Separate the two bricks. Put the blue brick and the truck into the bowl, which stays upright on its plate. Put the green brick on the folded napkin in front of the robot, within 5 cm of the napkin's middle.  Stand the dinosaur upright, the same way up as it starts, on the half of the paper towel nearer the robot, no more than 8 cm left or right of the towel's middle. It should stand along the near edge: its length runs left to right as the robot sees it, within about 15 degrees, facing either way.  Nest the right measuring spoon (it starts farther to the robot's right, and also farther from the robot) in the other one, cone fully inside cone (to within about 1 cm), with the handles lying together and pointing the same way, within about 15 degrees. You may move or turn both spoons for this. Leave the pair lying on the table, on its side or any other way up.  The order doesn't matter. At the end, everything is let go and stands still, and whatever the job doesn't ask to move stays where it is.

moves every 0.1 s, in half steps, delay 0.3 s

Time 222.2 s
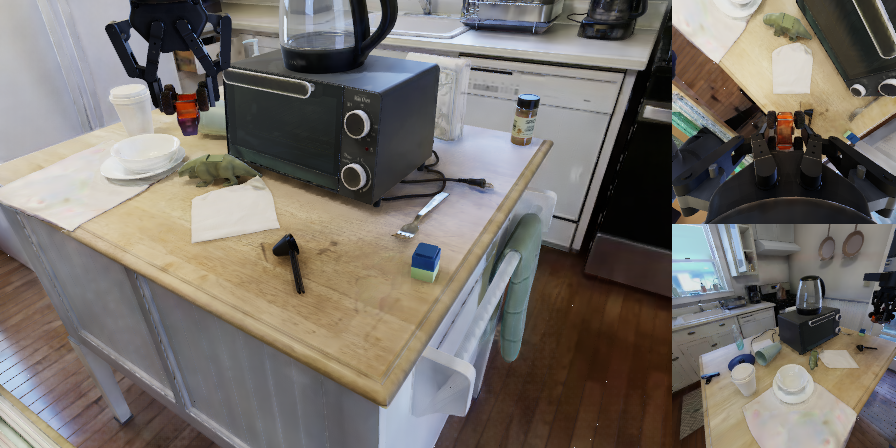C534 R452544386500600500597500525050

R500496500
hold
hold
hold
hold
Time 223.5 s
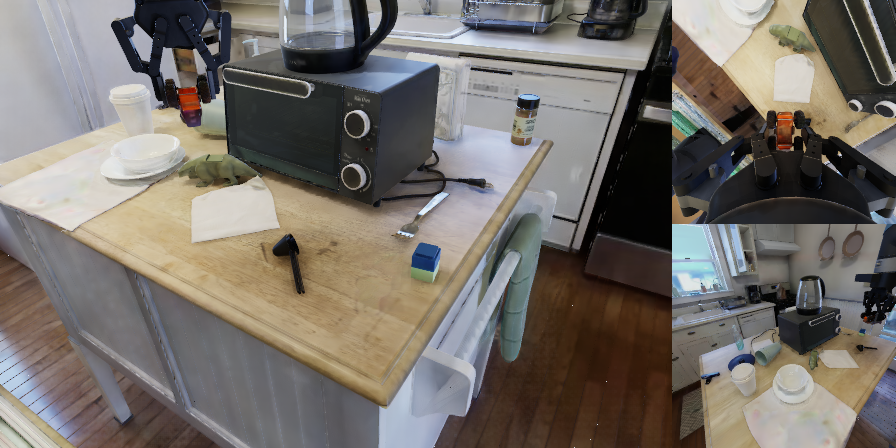C534 R450545396500600500594500535050

R387586697500448500490
R347604715500442500490
R380580654500458500490
R347596663500454500490
R322606661500452500490
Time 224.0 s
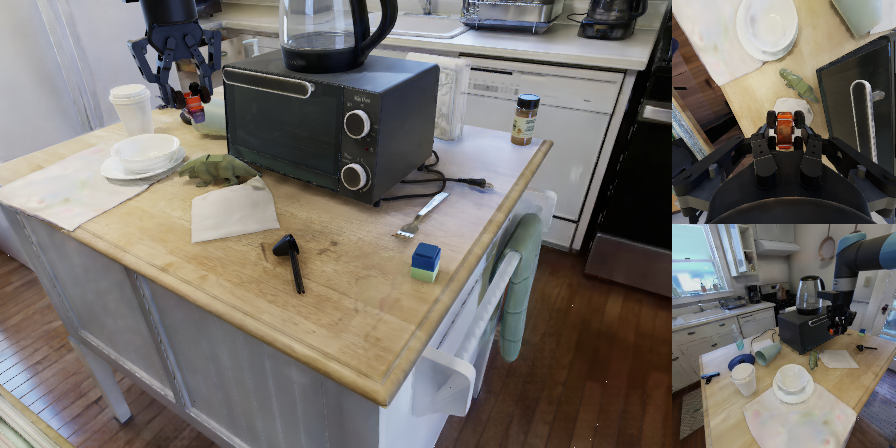C534 R437557429500600500579500561050

R352588625500462500490
R350586613500464500490
R378570583500472500490
R414550556500480500490
R445534535500488500490
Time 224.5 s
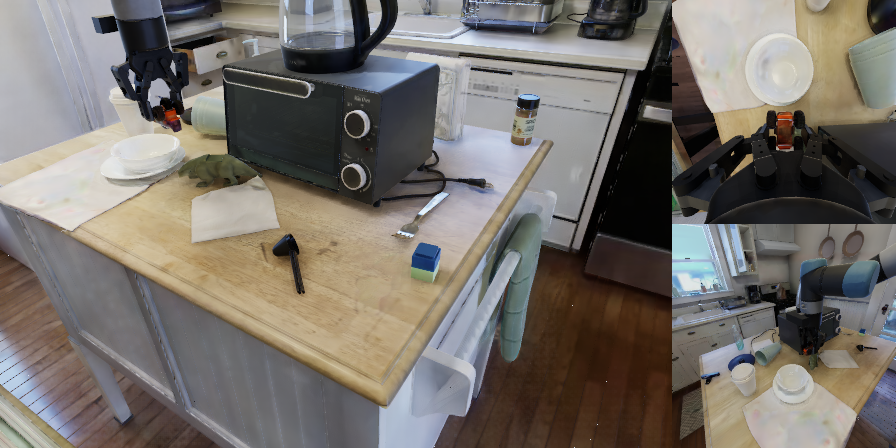C534 R415570453500600500563500578050

R470520519500494500490
R486512510
R494506504
R497504503
hold
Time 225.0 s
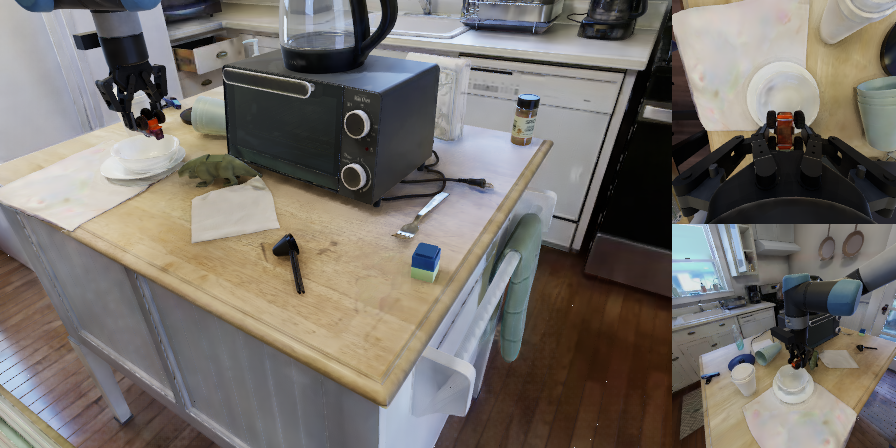C534 R402577461500600500555500584050

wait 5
R498506506
R495514515
R492520523
R490524528
R489526530
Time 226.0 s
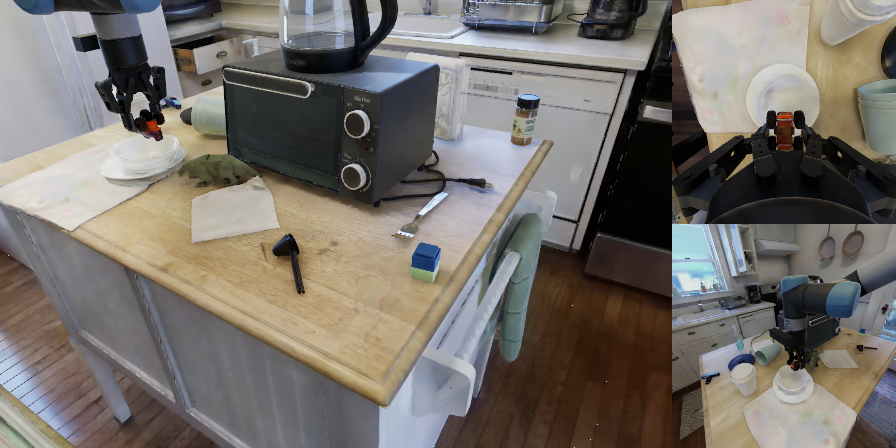C534 R401578462500600500554500584050

R489528530
R491522524
R492524521
R493524514
R493524512
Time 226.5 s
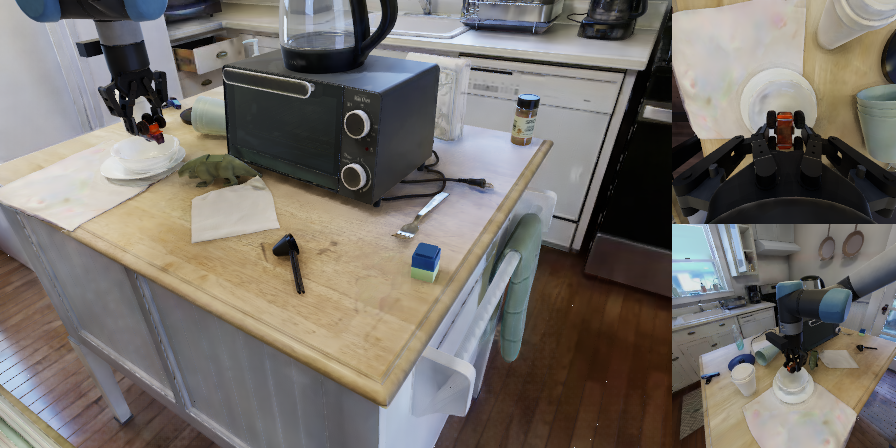C534 R400582466500600500554500584050

R495520509
R497520508
R499518504
R499520504
R499520502
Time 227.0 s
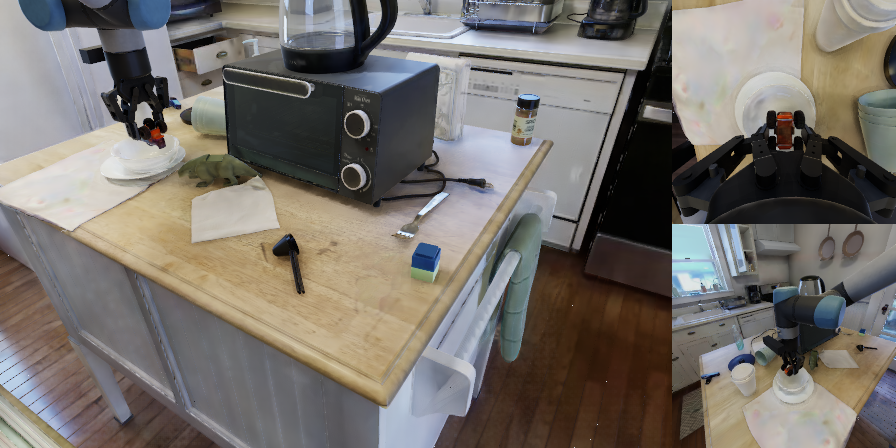C534 R399585468500600500554500584050

R497518501
R498518499
R499516497
R499516497
R497516497
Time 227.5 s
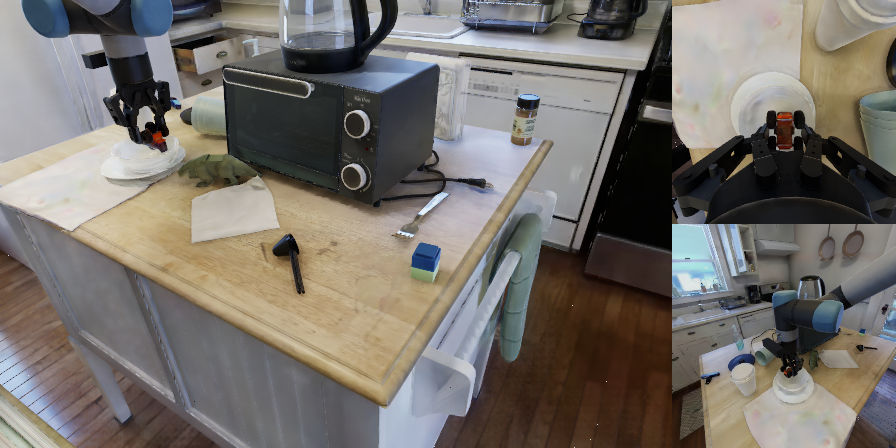C534 R399587469500600500554500584050

R497516497
R498514495
R498514495
R499512496
R499512496
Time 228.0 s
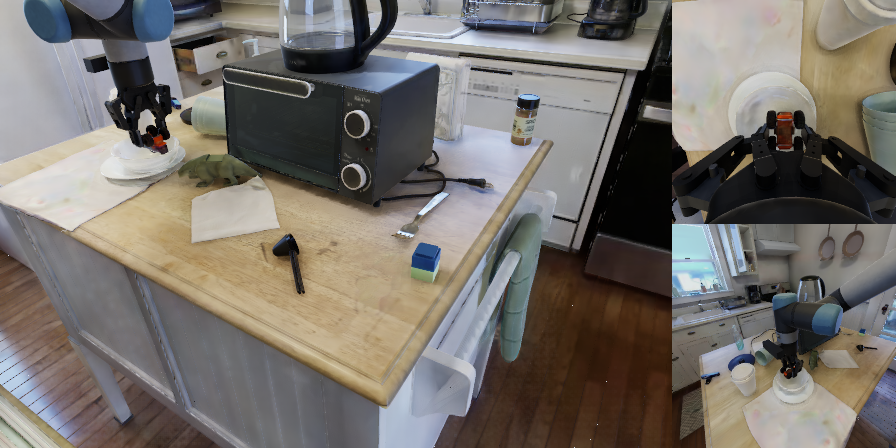C534 R399589469500600500554500584050

R499512497
R499512497
R499512497
R499512496
R499512496
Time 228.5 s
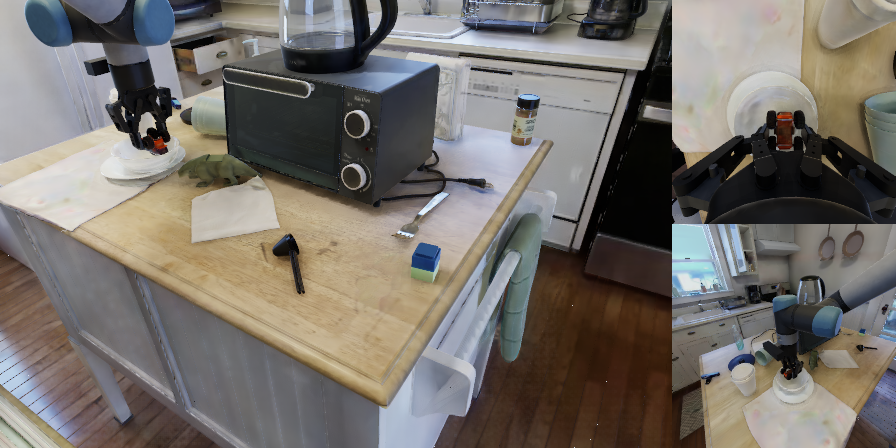C534 R399591469500600500554500584050

R498512495
R499512496
R499510496
R499508496
R499506496
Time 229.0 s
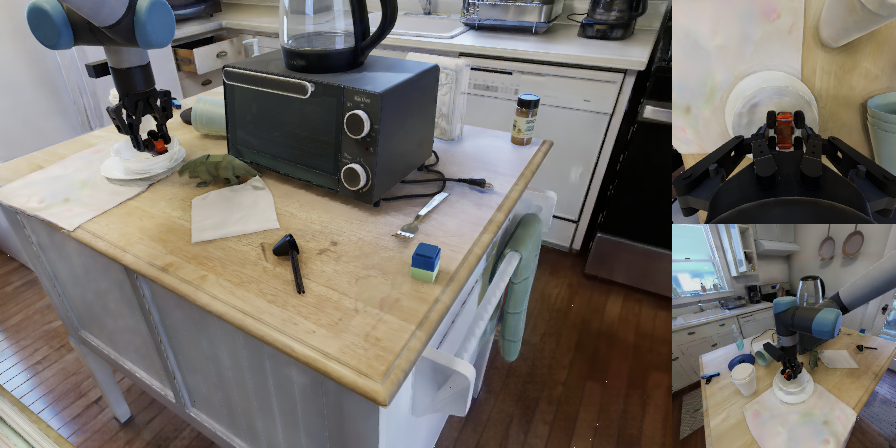C534 R399592469500600500554500584050

R499504496
R499504497
hold
hold
hold
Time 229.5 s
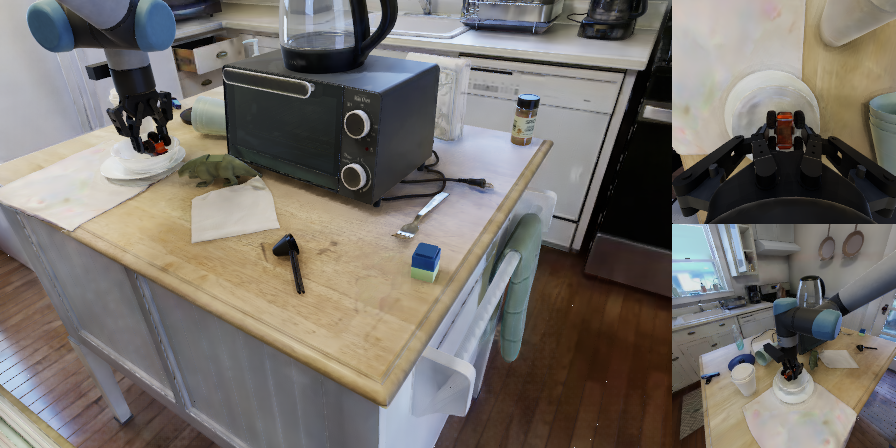C534 R399593469500600500554500584050

hold
hold
R500498500500498500514
R500498500500500500513
R500498500500500500513
R500498500500500500513
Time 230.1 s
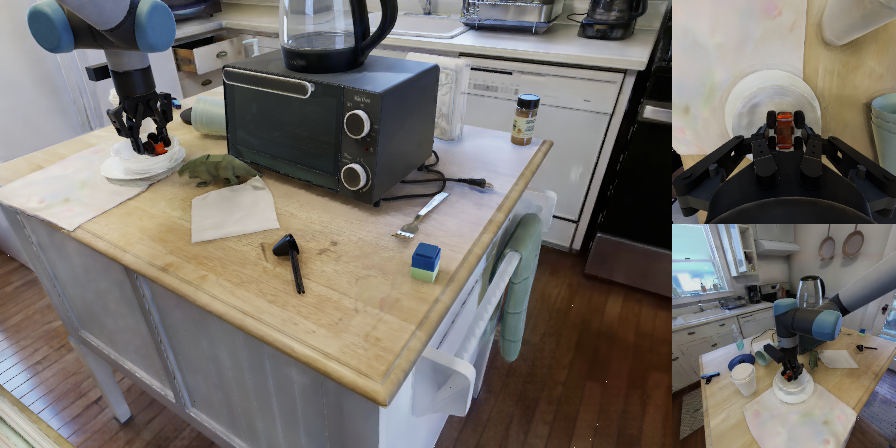C534 R399593469500600500554500584050

R500498500500500500513
hold
hold
hold
hold
